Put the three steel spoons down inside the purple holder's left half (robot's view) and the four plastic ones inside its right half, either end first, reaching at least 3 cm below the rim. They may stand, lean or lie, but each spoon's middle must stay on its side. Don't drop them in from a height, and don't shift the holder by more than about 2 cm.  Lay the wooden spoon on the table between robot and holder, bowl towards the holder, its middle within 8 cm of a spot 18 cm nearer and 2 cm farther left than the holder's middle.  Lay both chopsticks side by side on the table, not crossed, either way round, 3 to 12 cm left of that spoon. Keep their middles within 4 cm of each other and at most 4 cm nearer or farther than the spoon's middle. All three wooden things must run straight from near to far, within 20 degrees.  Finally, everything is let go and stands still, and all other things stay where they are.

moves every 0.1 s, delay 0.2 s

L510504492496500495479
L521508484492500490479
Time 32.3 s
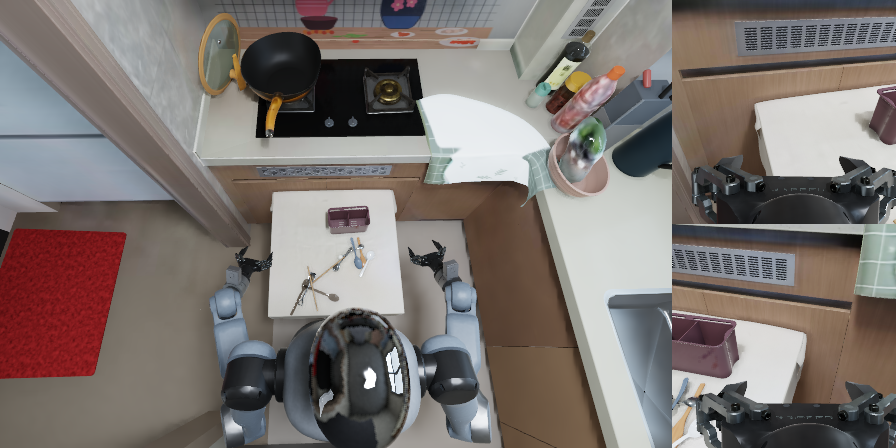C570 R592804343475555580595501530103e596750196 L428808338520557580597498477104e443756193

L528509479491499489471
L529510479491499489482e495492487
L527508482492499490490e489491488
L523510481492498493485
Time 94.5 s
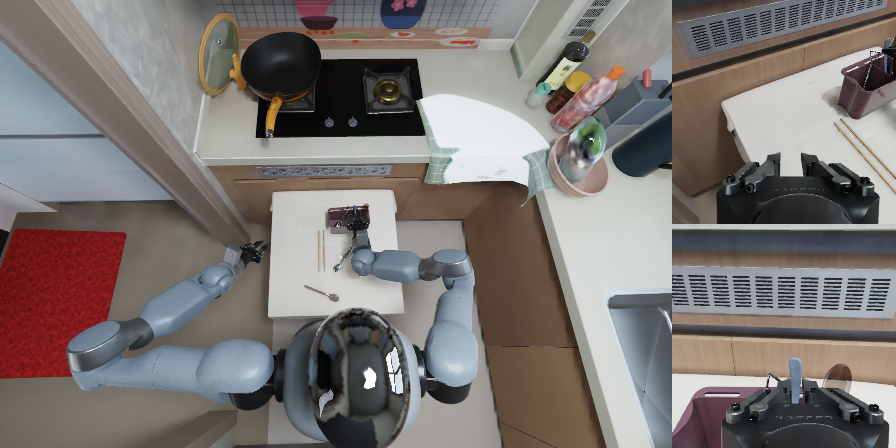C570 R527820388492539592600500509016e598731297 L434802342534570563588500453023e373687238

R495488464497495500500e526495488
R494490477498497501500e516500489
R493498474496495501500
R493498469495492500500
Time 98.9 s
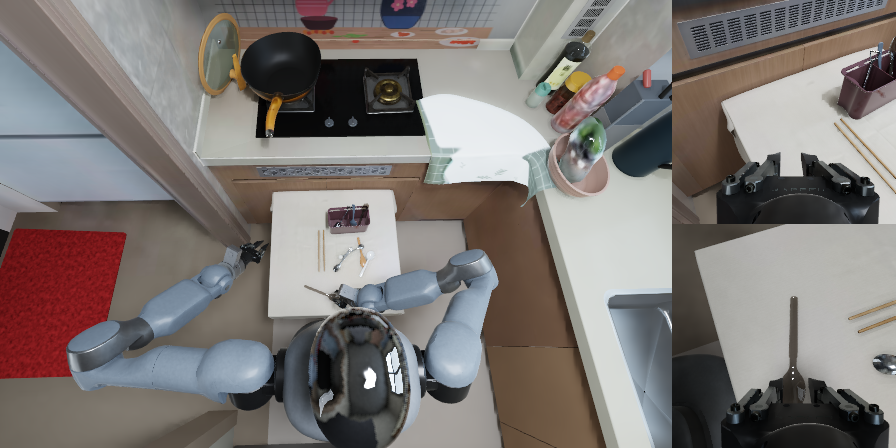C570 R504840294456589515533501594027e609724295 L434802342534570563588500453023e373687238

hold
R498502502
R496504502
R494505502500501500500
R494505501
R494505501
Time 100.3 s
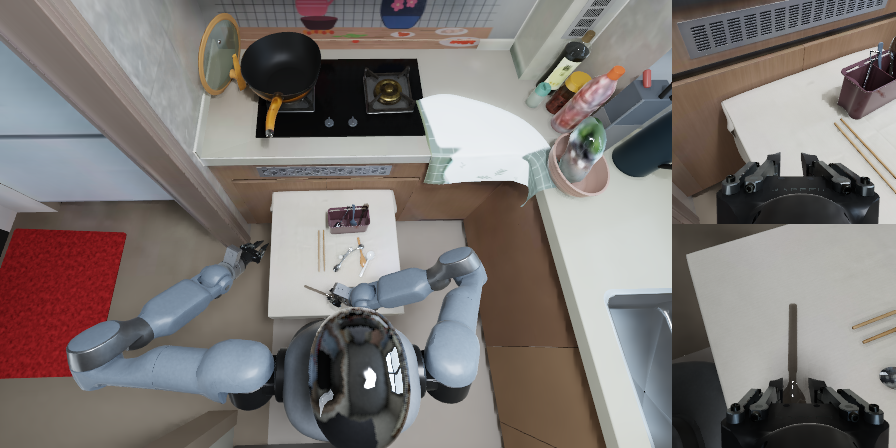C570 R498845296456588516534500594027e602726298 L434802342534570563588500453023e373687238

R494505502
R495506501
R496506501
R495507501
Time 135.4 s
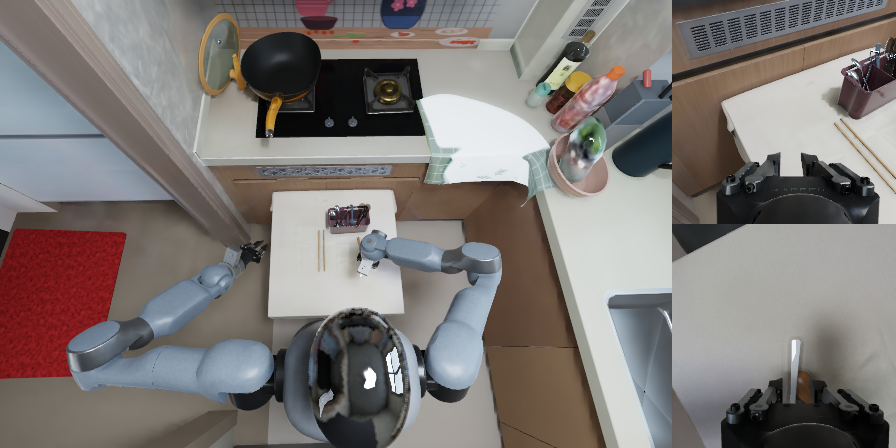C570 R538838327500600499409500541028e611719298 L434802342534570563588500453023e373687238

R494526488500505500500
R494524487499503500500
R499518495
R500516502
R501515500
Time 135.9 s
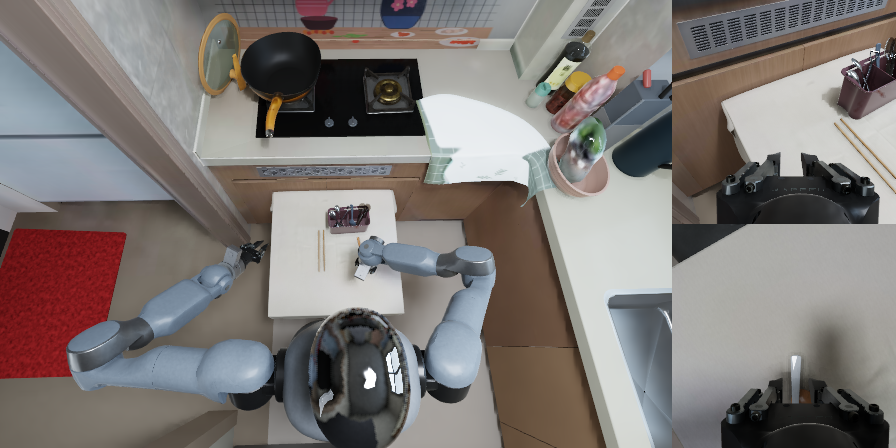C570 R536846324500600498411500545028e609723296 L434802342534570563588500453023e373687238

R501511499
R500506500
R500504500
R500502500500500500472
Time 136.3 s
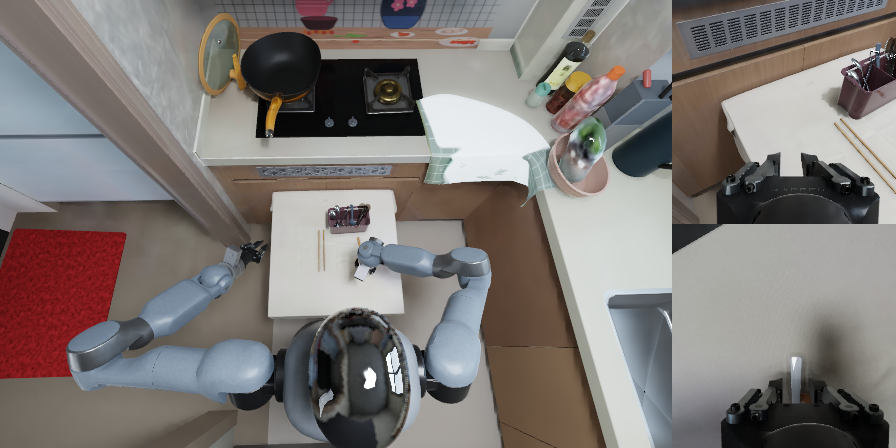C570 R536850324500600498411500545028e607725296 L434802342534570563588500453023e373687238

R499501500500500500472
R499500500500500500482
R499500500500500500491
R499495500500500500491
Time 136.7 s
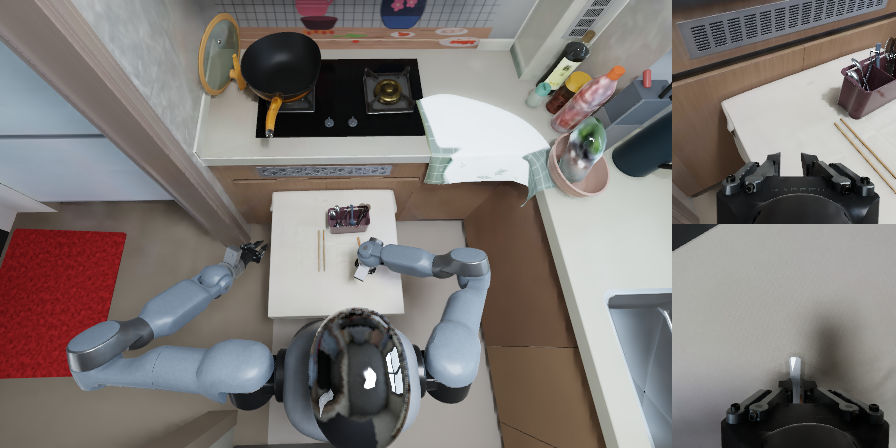C570 R537851324500600498411500545010e606725296 L434802342534570563588500453023e373687238

R499491500500500500491
R499474500
R500460501
R497470503
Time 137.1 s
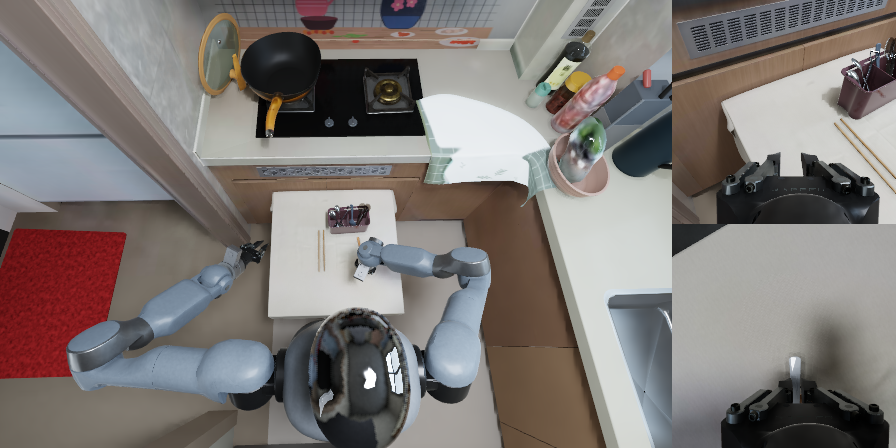C570 R537849323500600498411501546010e607724296 L434802342534570563588500453023e373687238

R496488501e505499497
R499499498e502504496
R500500499
hold
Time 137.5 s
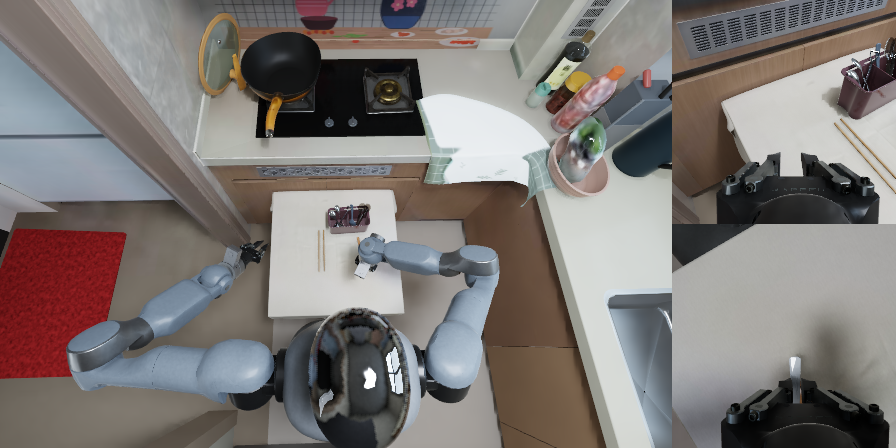C570 R536840324500600499411500546010e611721296 L434802342534570563588500453023e373687238

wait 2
R500488501497507502491
R500477502493514504491
R499471509493517506491
R498472511493517506491
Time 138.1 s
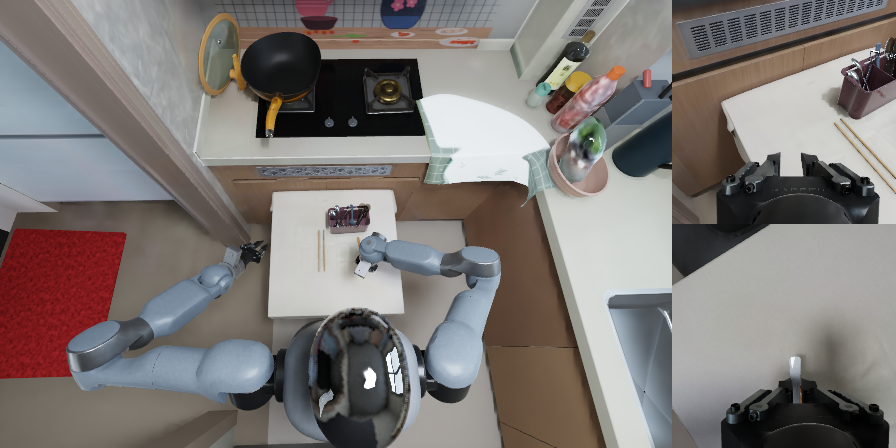C570 R536837323498600494414501551010e612721295 L434802342534570563588500453023e373687238

R498474513494517506491
R498475516494517507491
R499476518494518507491
R499477521495518507491
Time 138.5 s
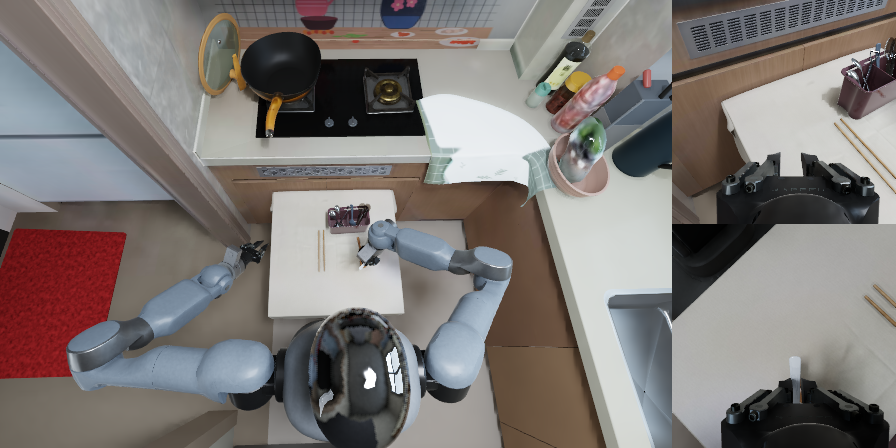C570 R535826327486598486429500571010e617718293 L434802342534570563588500453023e373687238

R499478523495517507491
R500480523495517508491
R499481525496518508491e506504491
R499482525496518508491
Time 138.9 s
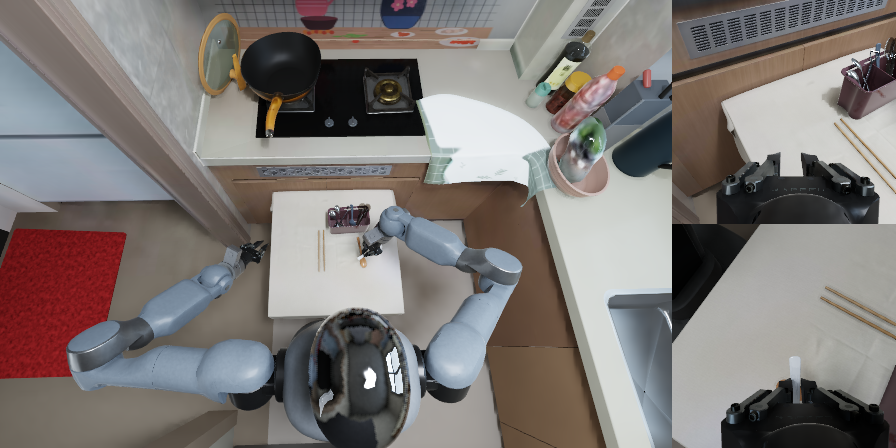C570 R534816334471594483448500586010e620716291 L434802342534570563588500453023e373687238

R497483525496518509491
R499484527497518509491
R499486528498518509491
R498487528499518509491
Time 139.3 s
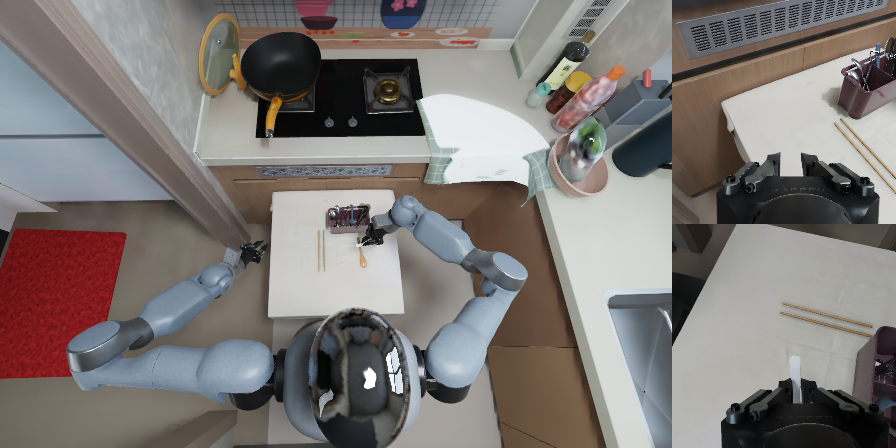C570 R533808344455589487472500596010e623718288 L434802342534570563588500453023e373687238

R498488528499518509491
R498488528499518509491
R499490528500518509491
R499491527500517509491
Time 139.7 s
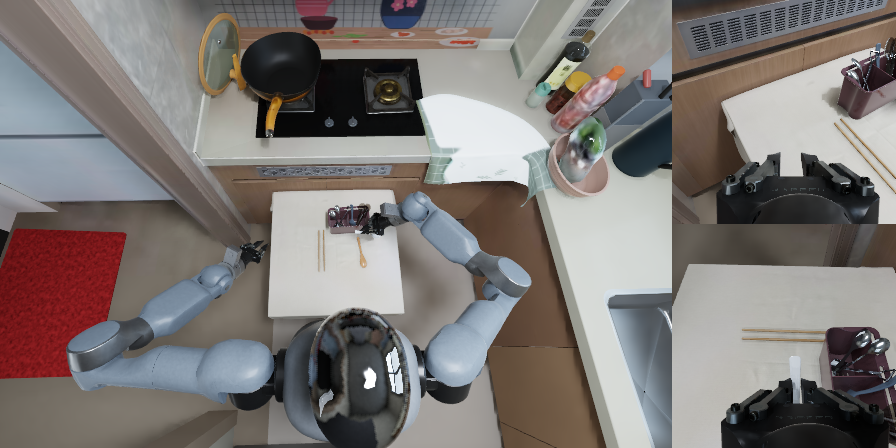C570 R531802356442581498497500600010e624719284 L434802342534570563588500453023e373687238

R499493526501517509491
R498493527502518509491e498518484
R498495523502517509491e498519482
R494495522502517510491
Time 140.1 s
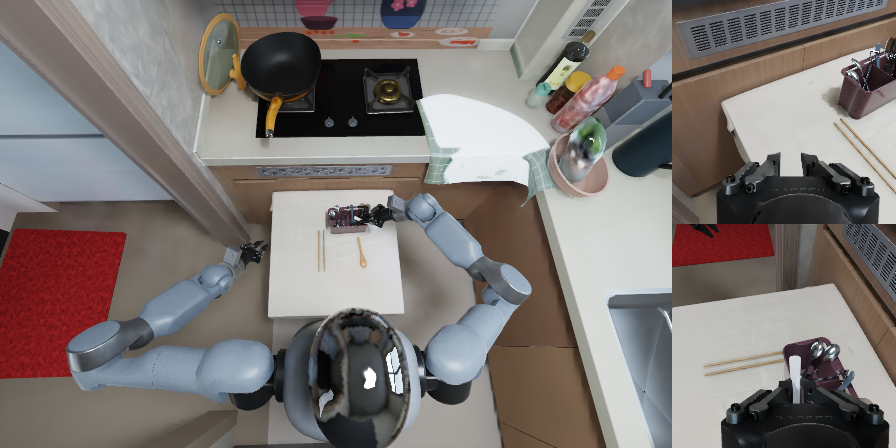C570 R531798368433573516522499598010e625723280 L434802342534570563588500453023e373687238

R495497521503517509491
R495498519504517509491
R495499516504516509491
R494500515505516509491
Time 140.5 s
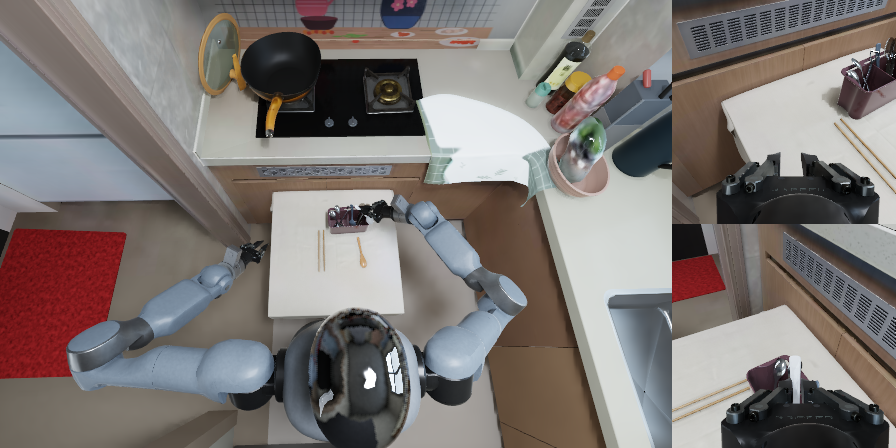C570 R530796378431562537546499589010e624731273 L434802342534570563588500453023e373687238

R495502513505517508491
R495503510505517508491
R496504508506516507491
R497506507507516507491
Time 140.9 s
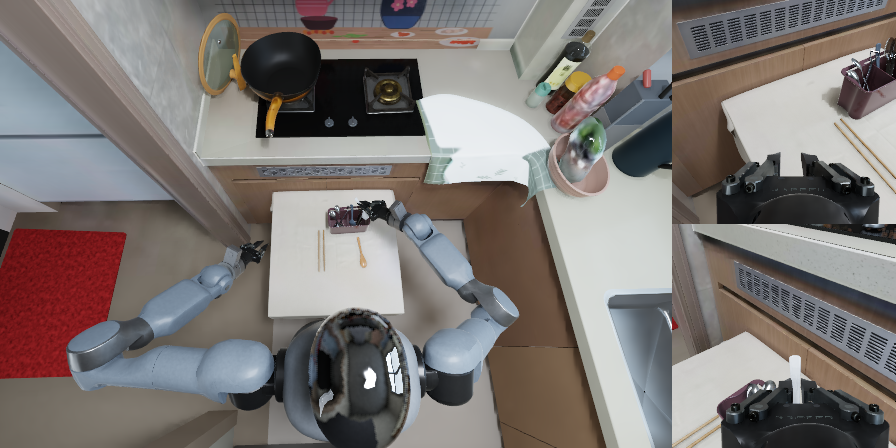C570 R529796385436551558567499574010e621739265 L434802342534570563588500453023e373687238

R497520502505512505491
R498533498503508503491
R503541497500505501491
R504541496e484512494
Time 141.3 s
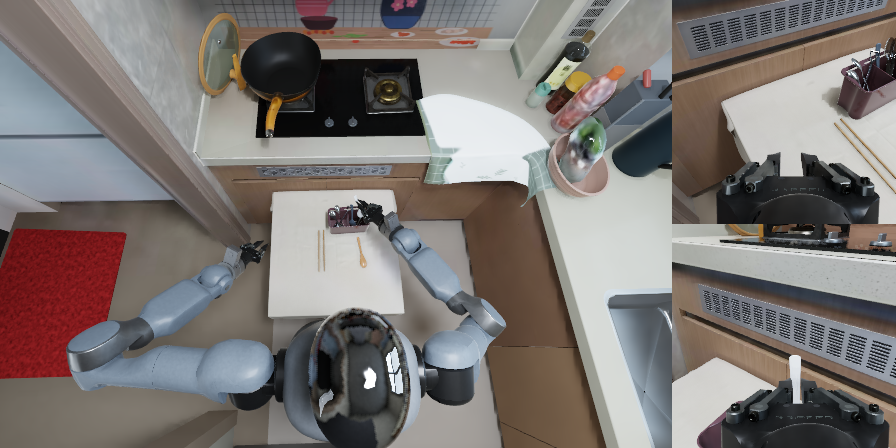C570 R528800388445539574580499560010e614747258 L434802342534570563588500453023e373687238

R504535497e486510497
R503522498
R503519498
R501517498
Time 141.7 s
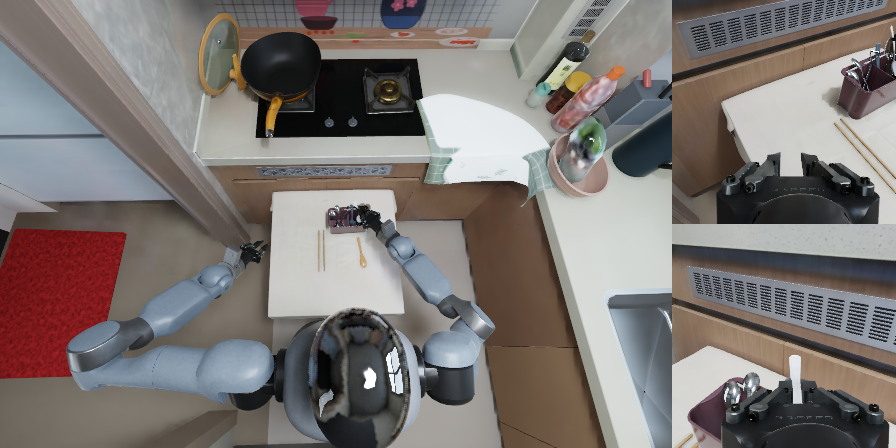C570 R529813387447539575582500558010e609751257 L434802342534570563588500453023e373687238

R501519497
R501515498
R500513498
R500510499
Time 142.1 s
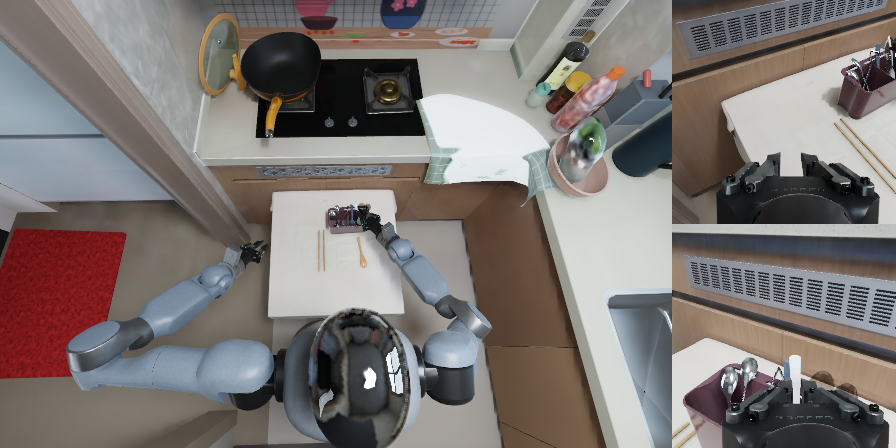C570 R529818386447539575582500558010e607752257 L434802342534570563588500453023e373687238

R500509499
R500509499
R500510499
R500507499
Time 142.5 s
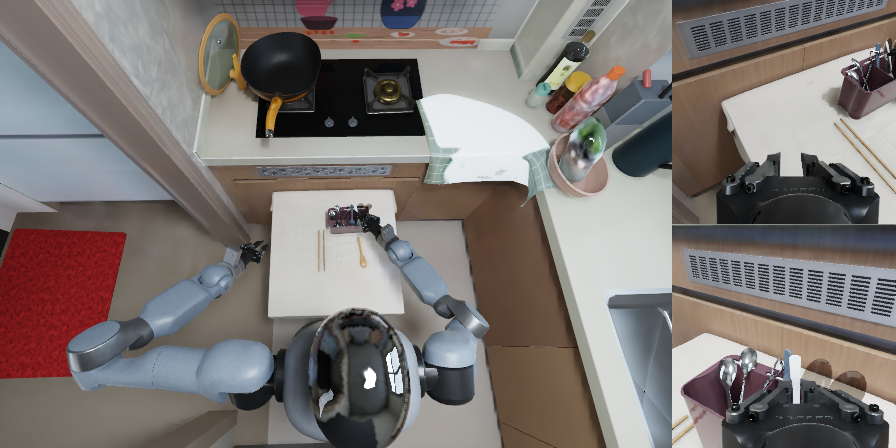C570 R529822386447539575582500557010e606753257 L434802342534570563588500453023e373687238

R500504500
hold
hold
hold
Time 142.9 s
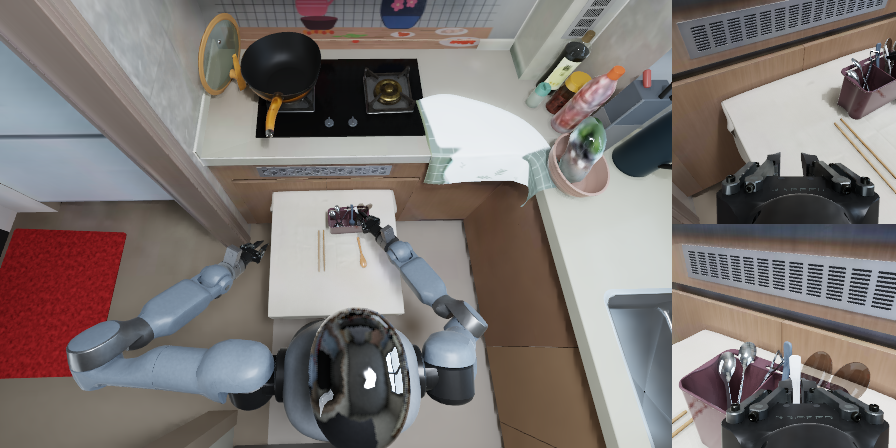C570 R530824386447540575582500557010e605753257 L434802342534570563588500453023e373687238

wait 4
R500500500500500500514
R500499499500500500513
R506493487498501499511
R512487475496502497500
R515483469495502496500
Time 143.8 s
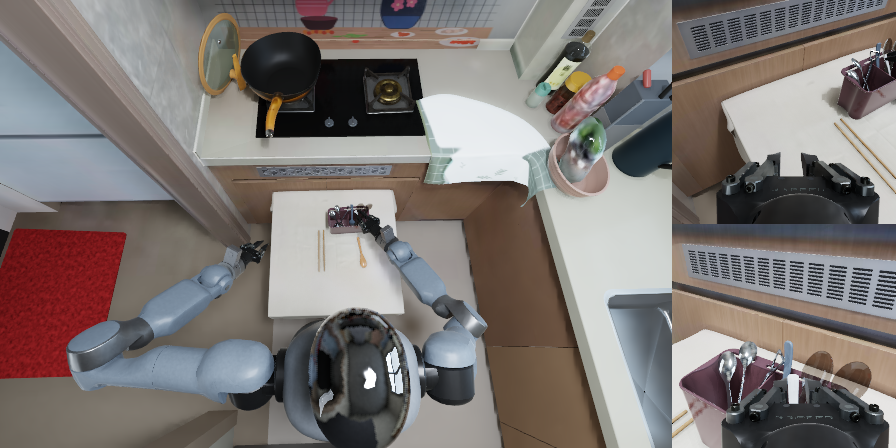C570 R530824385448540575582500557020e606753256 L434802342534570563588500453023e373687238

R505485479497501499500
R502492477495502498500
R505500469491504495500
R505500463490504494500
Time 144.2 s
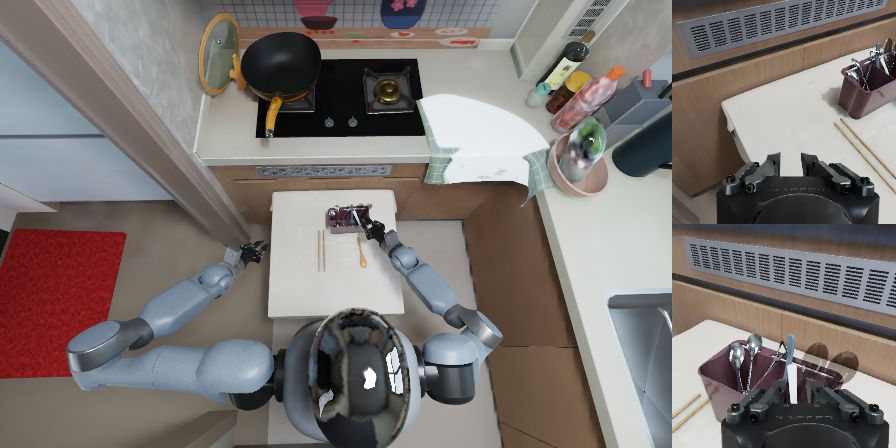C570 R535820375452548573584500555021e614750249 L434802342534570563588500453023e373687238

R500497477495502497500
R498503478493502496505e498502488
R502512472488505493505
R497508476491504496500
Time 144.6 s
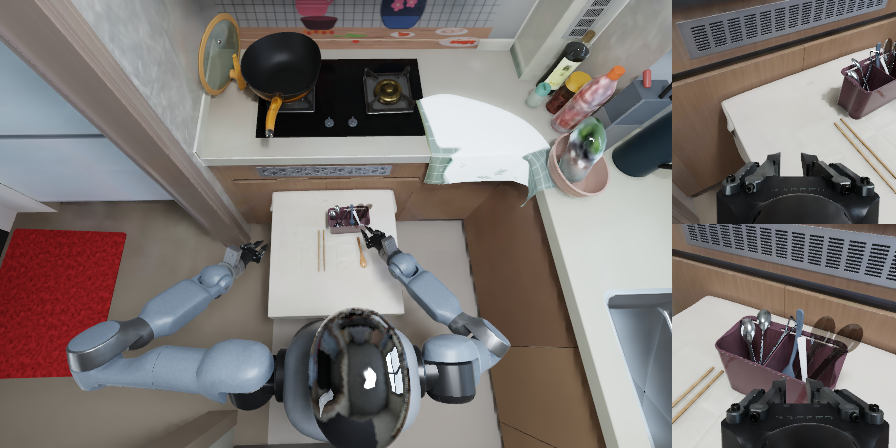C570 R537821364460560569586500551022e617749243 L434802342534570563588500453023e373687238

R495508480490504496500
R500515479486506493500
R495506488491504497500e497501511
R496505493491504497500e502496523
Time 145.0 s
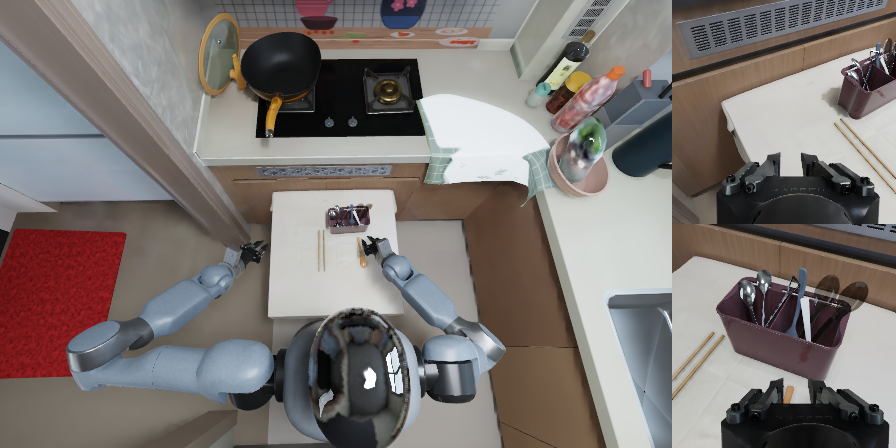C570 R538826355469572562589500545026e614751240 L434802342534570563588500453023e373687238

R503510492487505493500
R498507494491503496500
R503506498491503494500
R503512492486506494500e503479552
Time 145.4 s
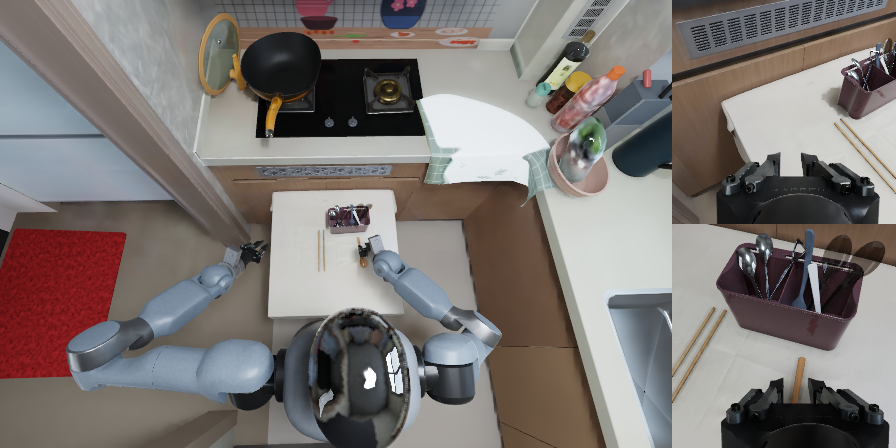C570 R535830349478585549593502538026e613749252 L434802342534570563588500453023e373687238

R502503502492503495500
R505504502491503495500
R502509495487505495500e492483541
R502503503491504496500
